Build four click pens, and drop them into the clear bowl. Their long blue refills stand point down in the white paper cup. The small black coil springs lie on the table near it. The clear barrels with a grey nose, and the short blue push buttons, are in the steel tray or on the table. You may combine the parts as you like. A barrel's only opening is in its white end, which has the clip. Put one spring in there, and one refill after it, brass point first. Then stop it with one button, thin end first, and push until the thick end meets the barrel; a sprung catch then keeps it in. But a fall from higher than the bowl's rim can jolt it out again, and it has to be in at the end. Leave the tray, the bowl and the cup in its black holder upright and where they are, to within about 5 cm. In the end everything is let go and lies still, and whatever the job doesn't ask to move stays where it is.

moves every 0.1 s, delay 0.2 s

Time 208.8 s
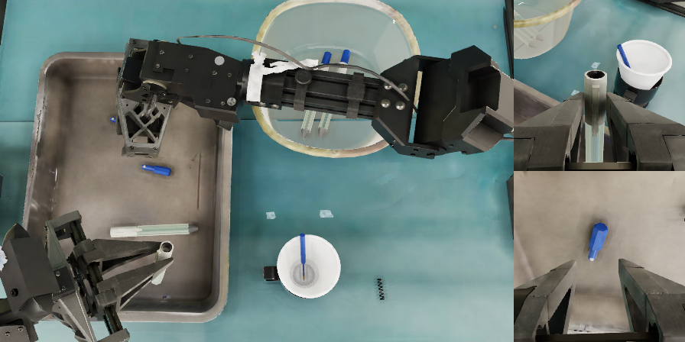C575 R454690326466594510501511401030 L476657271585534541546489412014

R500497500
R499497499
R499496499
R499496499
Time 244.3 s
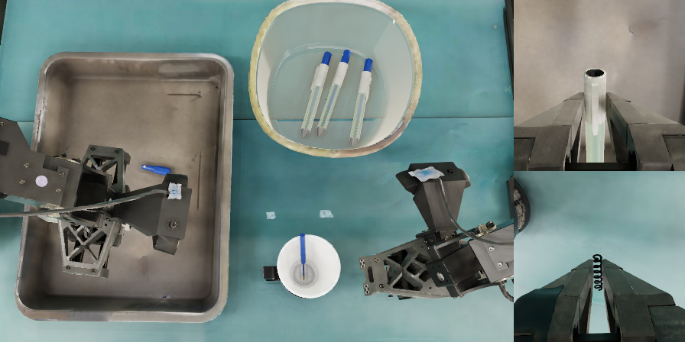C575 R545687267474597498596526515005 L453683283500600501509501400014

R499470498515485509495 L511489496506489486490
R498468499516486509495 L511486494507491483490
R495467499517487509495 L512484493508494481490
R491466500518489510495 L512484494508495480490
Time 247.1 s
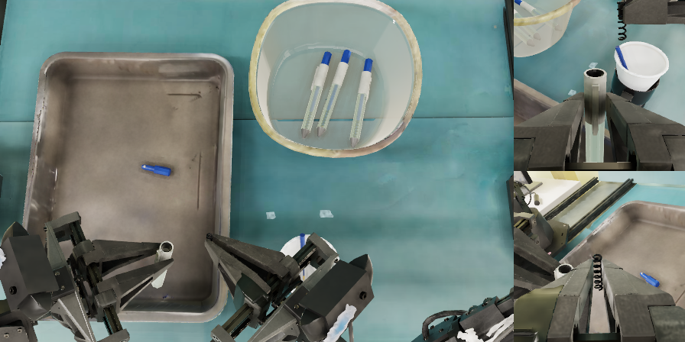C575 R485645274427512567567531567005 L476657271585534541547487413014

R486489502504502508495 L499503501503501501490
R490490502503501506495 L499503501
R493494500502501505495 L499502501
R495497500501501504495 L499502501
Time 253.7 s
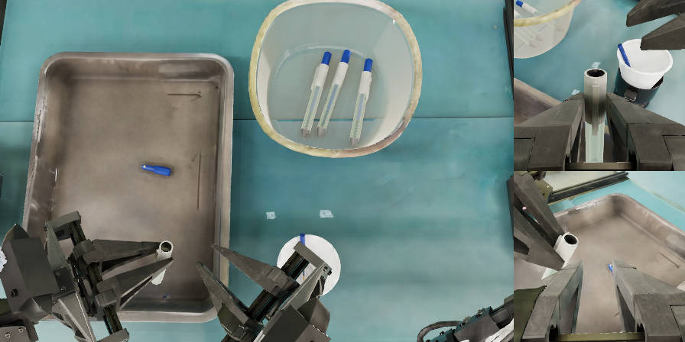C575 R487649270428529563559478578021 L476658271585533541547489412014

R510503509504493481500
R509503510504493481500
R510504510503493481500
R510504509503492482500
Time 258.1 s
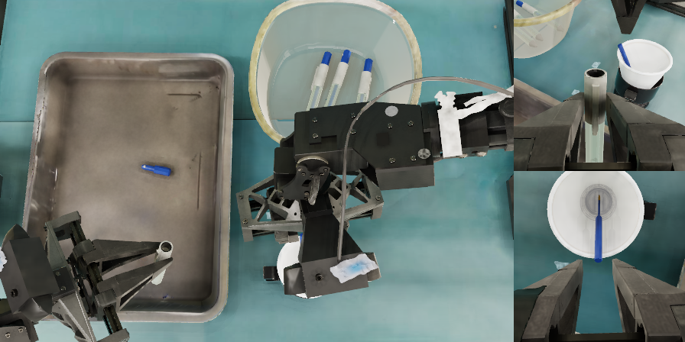C575 R516668278505597476401501483021 L476658271585533541547489412014

R497500500
hold
hold
hold
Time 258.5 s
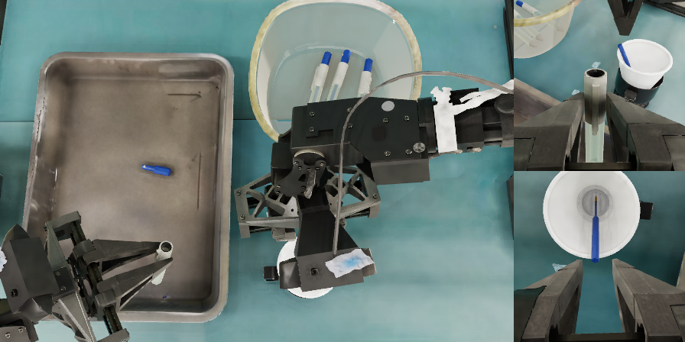C575 R515668278505597474401501484021 L476658271585533541547489412014

hold
R502507500501499500500
R504513500501497500500
R506518499500497499500
R508520499500497498500
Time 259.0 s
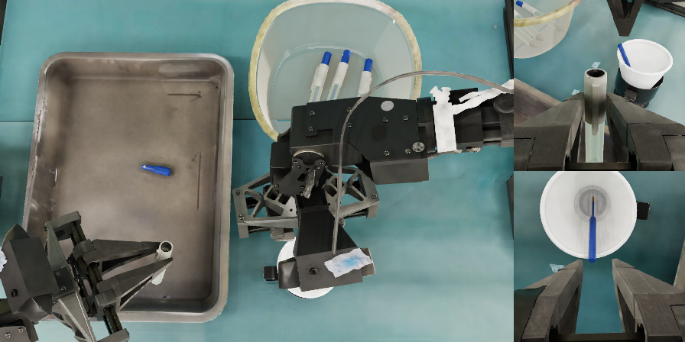C575 R514670278504597475402499482021 L476658271585533541547489412014

R507518499
R507515499
R506513499
R506513499
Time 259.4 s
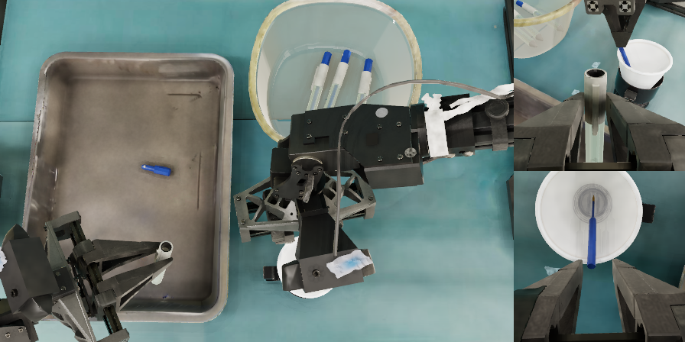C575 R515674278504597475402499481021 L476658271585533541547489412014

R506509499
R506507499
R506505499
R506505499
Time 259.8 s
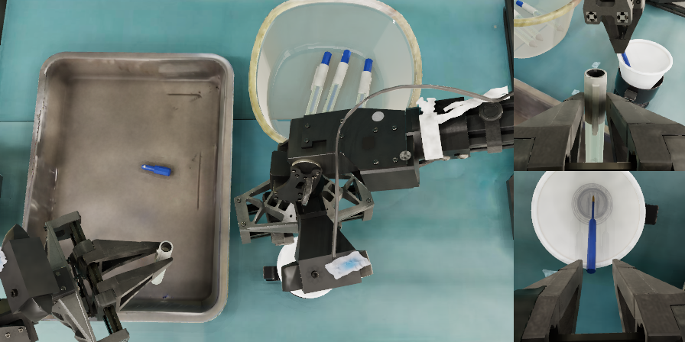C575 R515676278504597475402499481021 L476658271585533541547489412014

R506505499
R506505499
R505503499
R503502500
R502501500501500500478
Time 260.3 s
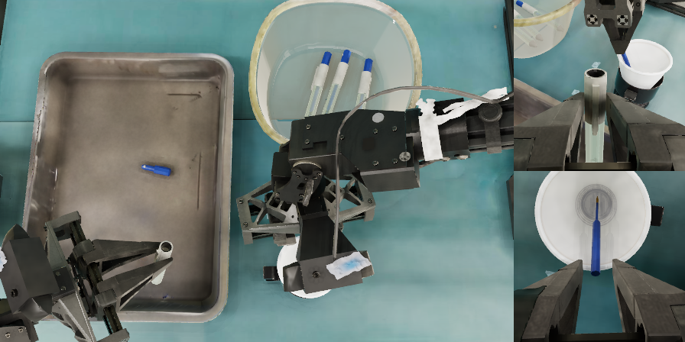C575 R516677278505597475402500481021 L476658271585533541547489412014

R501500500501500500478
R500499500500500500491
R500499499500500500495
R500499500500500500495
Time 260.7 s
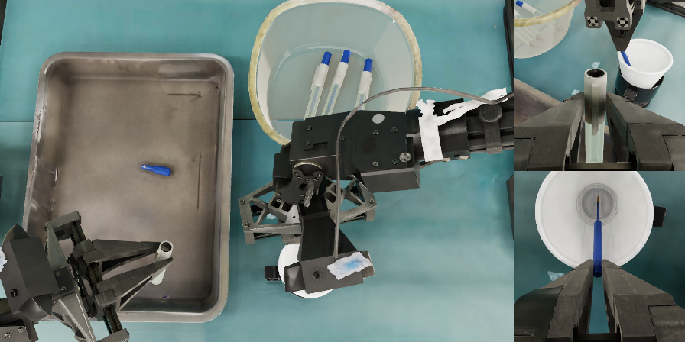C575 R516677278506597475402501481005 L476658271585533541547489412014

R500499500500500500495
R500492504
R499485507
R495469513
R492454516
R491440515500501504495
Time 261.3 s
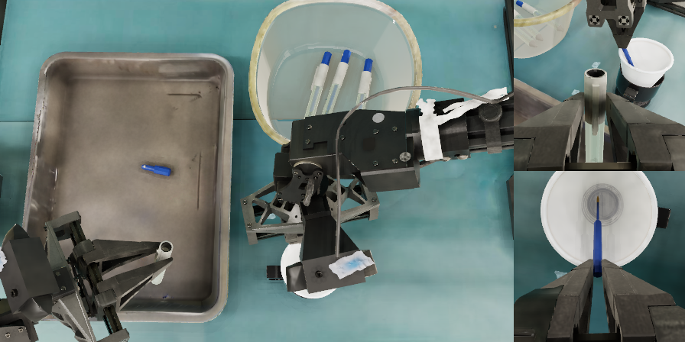C575 R517673279509596475402504479005 L476658271585533541547489412014

R493434511500501504495
R495445506
R495457504
R495474503
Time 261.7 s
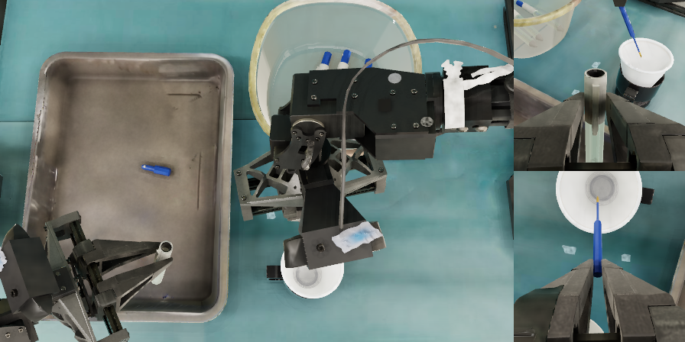C575 R516657282508596475402503479005 L476658271585533541547489412014

R496484503
R496490503
R496490503
R496490503
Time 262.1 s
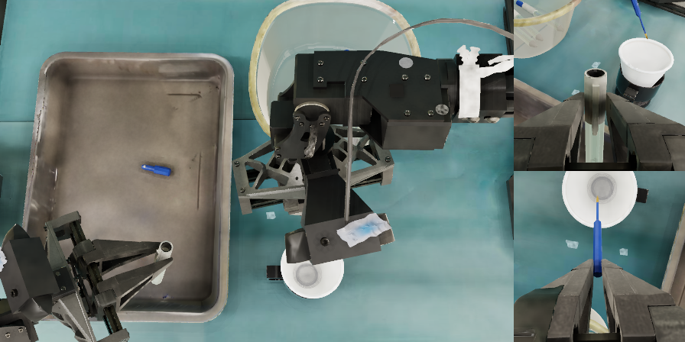C575 R516653282508596475402503479005 L476658271585533541547489412014

R496490503
R497493502
R498497501
R499498500
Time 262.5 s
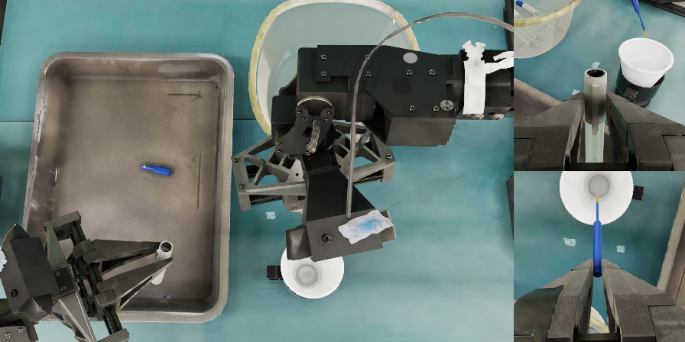C575 R515651283506597475402501480005 L476658271585533541547489412014

hold
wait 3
R494495500502499502495
R488492499503498505495
R476484498506496510495
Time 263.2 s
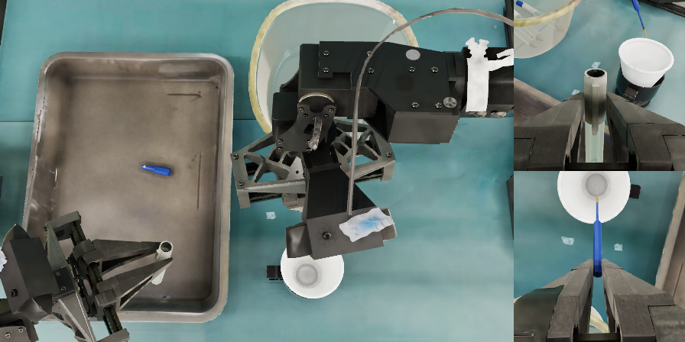C575 R514649283504597475402499480005 L476658271585533541547489412014

R467479495509493513495
R461476492511492515495
R458478491512492515495
R457476492512492516495
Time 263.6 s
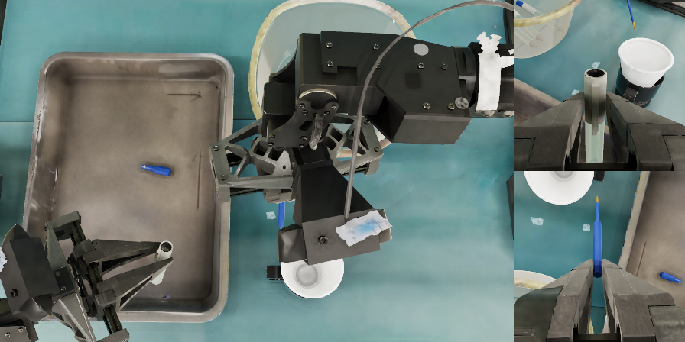C575 R504640284490598484404486476005 L476658271585533541547489412014

R456476492513493515495
R456477493514494515495
R456477492514495515495
R469489492510496510495
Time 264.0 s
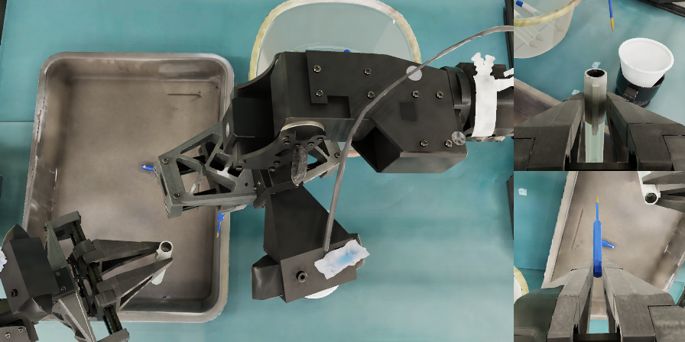C575 R489630282471596497410472466005 L476658271585533541547489412014

R483502493505497504495
R490510494503498501495
R492511495503499501495
R494510494
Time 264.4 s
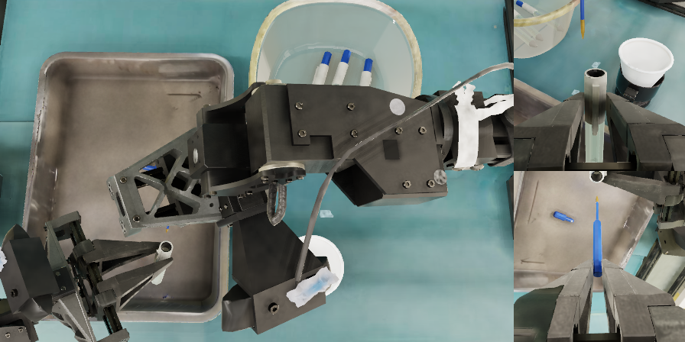C575 R481627281462592503414466462005 L476658271585533541547489412014

R496510494
R498511494
R499510495
R499510496
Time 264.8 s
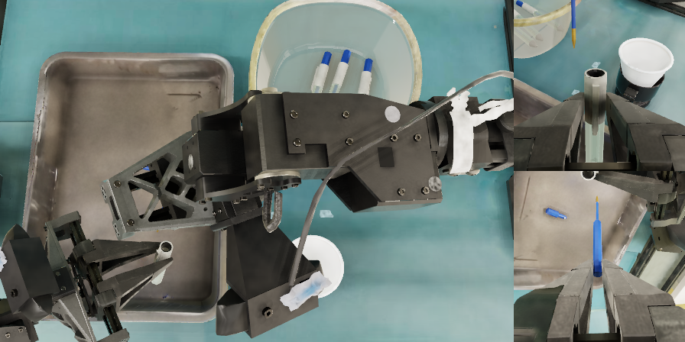C575 R480627281460592504415465461005 L476658271585533541547489412014

R499510496
R500509496
R500505497
R500503499
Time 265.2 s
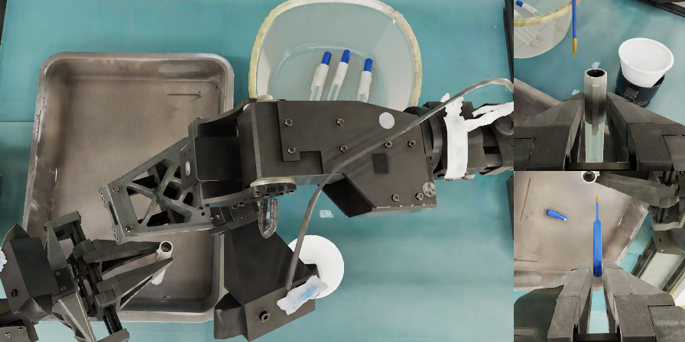C575 R480628280461592505415466461005 L476658271585533541547489412014

hold
hold
hold
hold
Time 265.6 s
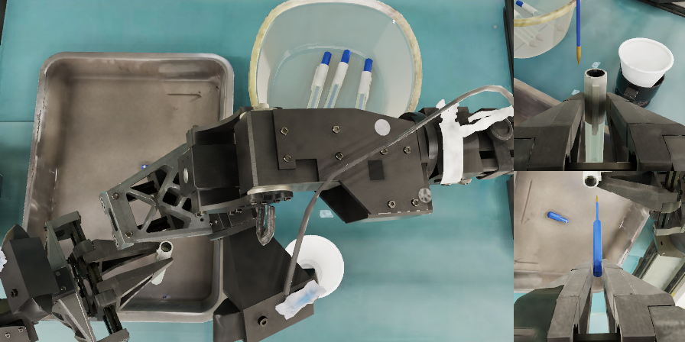C575 R480629280462592505414467460005 L476658271585533541547489412014

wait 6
R502501499
R503502497499499500495
R504502497
R505499497
R506495497499499502495
R506493496
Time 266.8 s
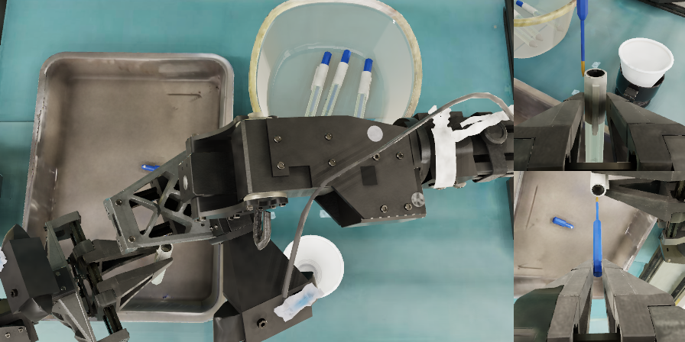C575 R481633279464593504414469460005 L476658271585533541547489412014

R504491496
R503490497
R502490498
R502489498
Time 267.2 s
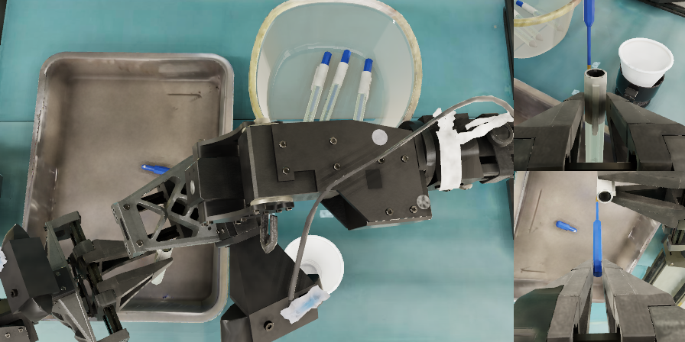C575 R482634279464593504414469460005 L476658271585533541547489412014

R502490498
R502491497
R501494497
R499497496
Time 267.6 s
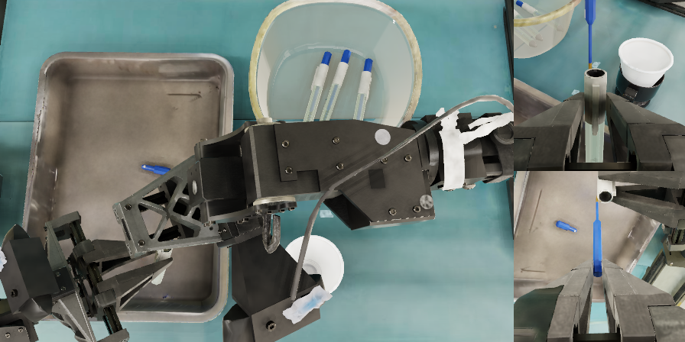C575 R482633279463593504414468460005 L476658271585533541546489412014

R499499496
R499500496
R499502495
R499504495
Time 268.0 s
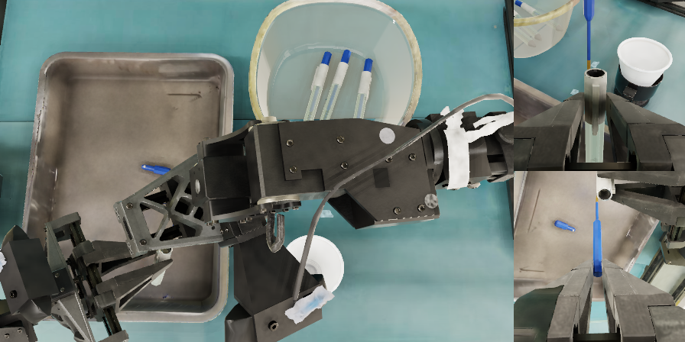C575 R482634278463593504414467460005 L476658271585533541546489412014

R499505495
R498506495
R499504495
R499504495
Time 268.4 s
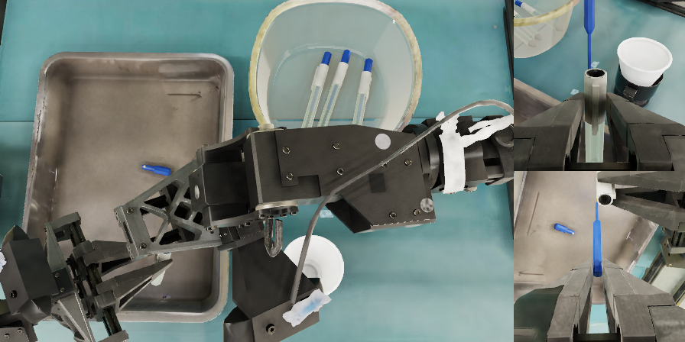C575 R482636278463593504414467460005 L476658271585533541546489412014

R498505495
R498505495
R498506495
R497507495
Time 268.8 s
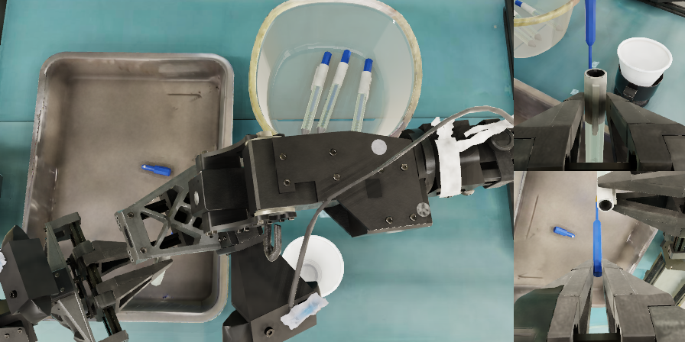C575 R481638277462593504415467460005 L476658271585533541546489412014

R497507494
R497509494
R497511493
R497511493
